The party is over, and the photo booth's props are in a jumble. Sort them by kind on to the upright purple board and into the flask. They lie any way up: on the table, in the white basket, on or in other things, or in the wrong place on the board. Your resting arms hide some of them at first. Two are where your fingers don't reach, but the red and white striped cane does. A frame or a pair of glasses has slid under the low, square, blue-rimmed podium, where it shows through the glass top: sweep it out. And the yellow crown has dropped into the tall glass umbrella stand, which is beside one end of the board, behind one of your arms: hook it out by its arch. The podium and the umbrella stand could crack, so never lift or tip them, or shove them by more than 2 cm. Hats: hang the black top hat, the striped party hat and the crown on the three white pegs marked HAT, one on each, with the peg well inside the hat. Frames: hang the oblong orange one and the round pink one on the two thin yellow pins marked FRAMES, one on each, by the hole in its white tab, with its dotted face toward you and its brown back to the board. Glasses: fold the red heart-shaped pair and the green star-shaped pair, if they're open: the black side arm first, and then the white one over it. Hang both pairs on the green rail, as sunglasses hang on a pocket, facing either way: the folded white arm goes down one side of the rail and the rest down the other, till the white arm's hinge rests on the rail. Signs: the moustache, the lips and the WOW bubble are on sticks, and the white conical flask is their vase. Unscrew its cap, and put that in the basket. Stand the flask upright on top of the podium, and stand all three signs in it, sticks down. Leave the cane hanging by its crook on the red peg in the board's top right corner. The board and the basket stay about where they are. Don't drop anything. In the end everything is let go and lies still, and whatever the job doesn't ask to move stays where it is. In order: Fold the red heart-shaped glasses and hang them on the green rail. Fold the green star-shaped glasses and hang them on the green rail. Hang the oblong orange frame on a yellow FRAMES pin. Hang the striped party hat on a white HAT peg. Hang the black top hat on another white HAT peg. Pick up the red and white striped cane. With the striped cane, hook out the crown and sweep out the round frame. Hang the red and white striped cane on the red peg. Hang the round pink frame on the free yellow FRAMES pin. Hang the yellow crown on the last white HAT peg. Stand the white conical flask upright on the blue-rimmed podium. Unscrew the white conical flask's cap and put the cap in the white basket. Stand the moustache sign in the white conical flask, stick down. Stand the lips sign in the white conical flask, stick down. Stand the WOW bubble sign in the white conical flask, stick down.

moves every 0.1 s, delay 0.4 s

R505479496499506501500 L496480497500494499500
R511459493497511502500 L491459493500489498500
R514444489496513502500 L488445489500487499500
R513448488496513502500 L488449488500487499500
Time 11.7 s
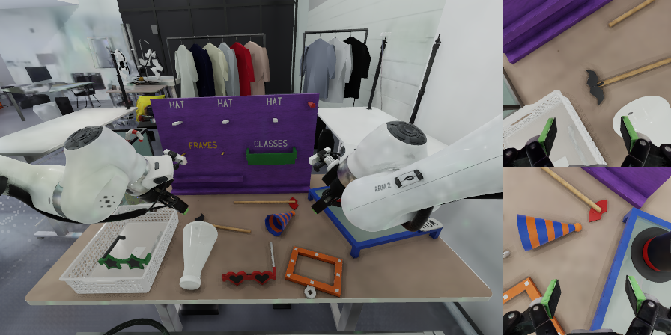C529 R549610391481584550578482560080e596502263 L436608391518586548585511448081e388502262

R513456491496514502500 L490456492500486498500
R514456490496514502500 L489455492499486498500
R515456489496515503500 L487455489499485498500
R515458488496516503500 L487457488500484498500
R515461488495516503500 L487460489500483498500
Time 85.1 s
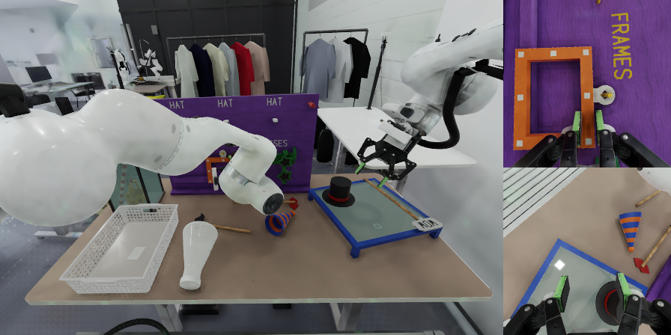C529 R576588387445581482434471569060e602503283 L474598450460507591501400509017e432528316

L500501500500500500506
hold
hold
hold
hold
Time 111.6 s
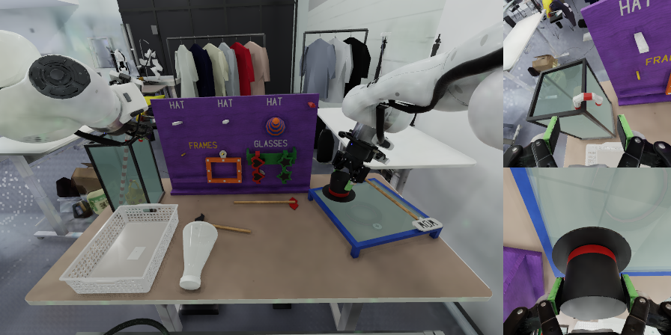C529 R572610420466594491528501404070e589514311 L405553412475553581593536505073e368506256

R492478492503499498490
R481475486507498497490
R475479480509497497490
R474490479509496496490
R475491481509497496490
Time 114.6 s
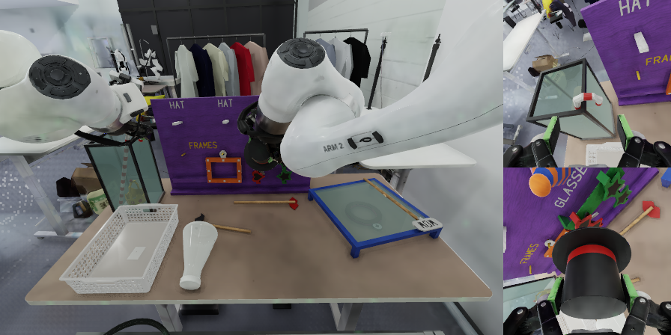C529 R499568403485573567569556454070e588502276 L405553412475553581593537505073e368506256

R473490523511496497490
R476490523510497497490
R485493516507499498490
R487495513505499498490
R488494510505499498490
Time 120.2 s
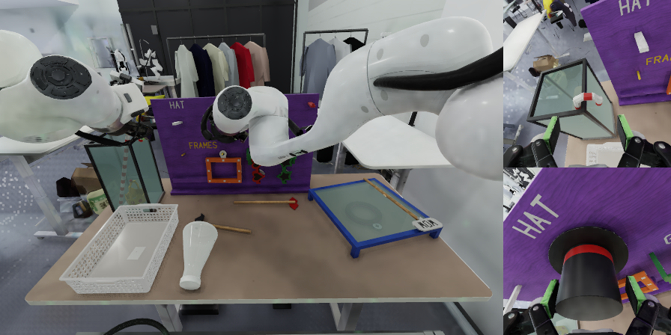C529 R472565444482546587581557487081e569520313 L405553412474553581593537505073e369506256

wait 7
R502495490 L497507510
R504489480 L494514521500501500500
R506485471 L494516525
R507487471 L496511521
R504495484 L498502509
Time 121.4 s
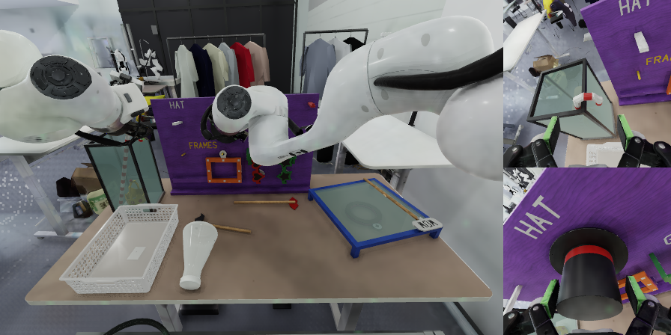C529 R472565443482546587581557487081e570518311 L404554412474553581593537506073e369506257

R504495487 L498502507
R503494487 L499503506
R504492482 L499504507
R504494485 L499502507
R503497490 L499501505
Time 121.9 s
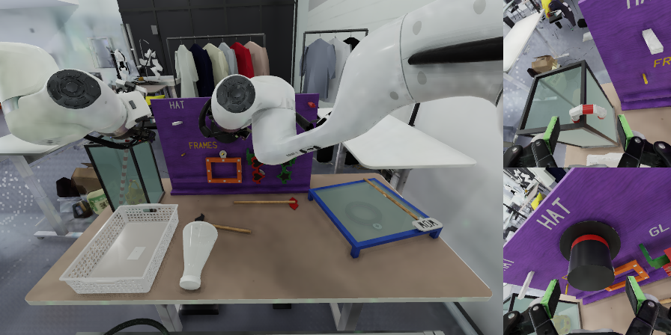C529 R474559432483546587581556486081e574512302 L402559420475553581593537505073e373504263

R502498493 L500501505
R501498495 L500502503
R501500498 L499502505
L498503507
L499504508
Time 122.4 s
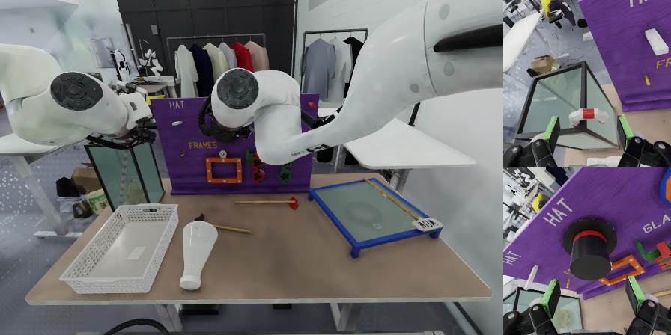C529 R475556426482546587581557487081e576510298 L401560422475553581593537505073e374503265

L499504509
L499502506
L499501503
hold
hold
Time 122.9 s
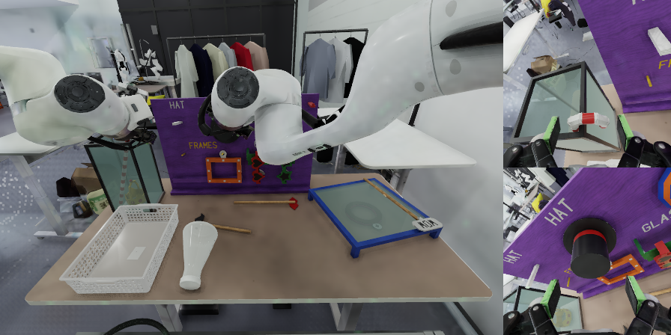C529 R476555425483546587581556487081e576509297 L401562424475553581593537505073e376503267

hold
L501500501500501500460
L500500501500500500460
L500500501500500500460
L500500501500500500460
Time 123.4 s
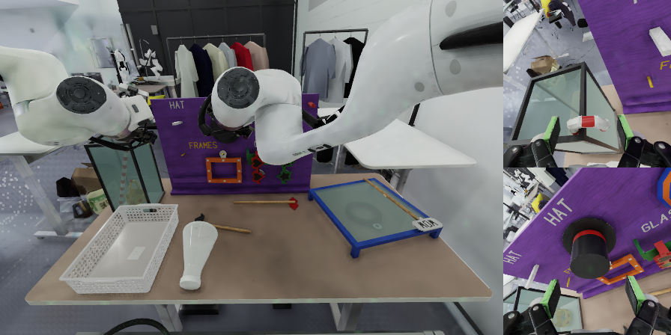C529 R476556425483546587581557486081e576509297 L400562425475553581593537505073e376503268

L500500501500500500460
L500500501500500500460
L500500500500500500460
hold
hold
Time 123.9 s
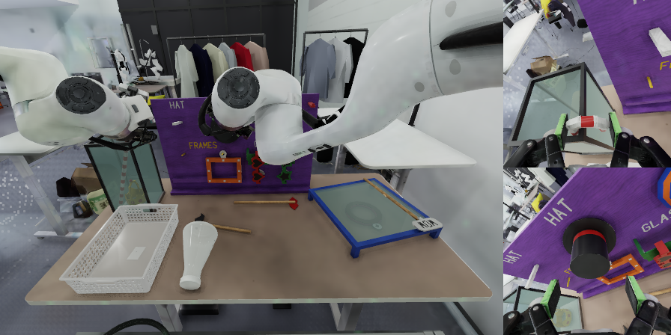C529 R476556425482546587581557486081e576509297 L400562425475553581593537504053e376503268

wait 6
R501495497499496502460 L502489501
R503491494497492503460 L504479502
R507488492496490504460 L506469503
R507489491496491503467 L506469503
R503492491497492503477 L507467502
R503492493497492503486 L506466502
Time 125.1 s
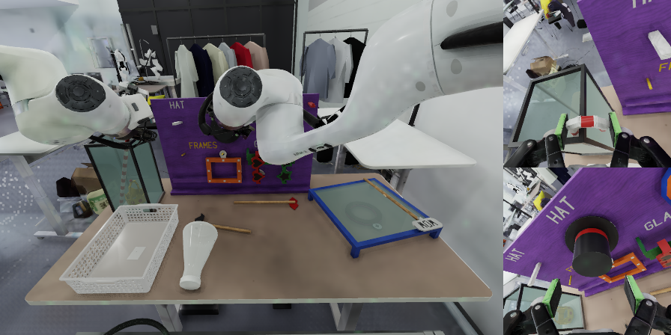C529 R475554424476547585580559490068e577509296 L401558425476553581593536504053e376503268

R503493494497494502495 L506471501
R504493494497494502500 L505472501
R502492492497493502500 L507469501
R503494494498493502500 L506470501
R503495495498494501500 L506470501
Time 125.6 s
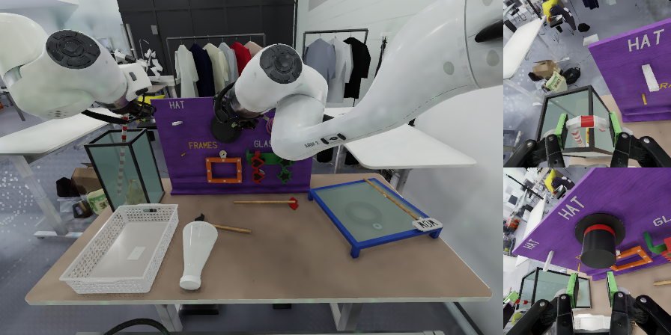C529 R478549421462549578578563498036e582506292 L404541427475552581593537505053e375503266

R501494493498494502500 L506470501
R503493493497494502500 L507464502
R504494493497494502500 L508466501
R502495493497493502500 L508467502
R502494493497493502500 L508466502
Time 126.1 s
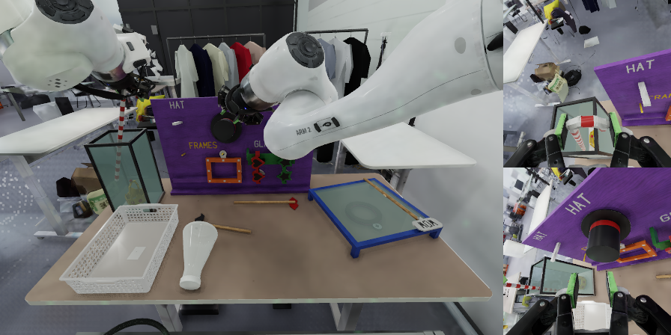C529 R479545419452550572575566504035e583505289 L407525427475552582593536505053e376503267

R501497494498495501500 L505479501
R501496495499496501500 L505480501
R501497495498495502500 L506474501
R502495494497493503500 L508462501
R500495495498495501500 L506478500
